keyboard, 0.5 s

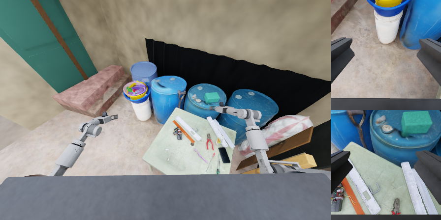R 447 736 639, 0 67 74, 100 -2 2, 74. L -488 782 578, 0 67 74, 100 -2 3, 74. Base. Camera 1221, 0 77 64, 100 1 0

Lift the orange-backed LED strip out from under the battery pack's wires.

B 24 -8 2.5
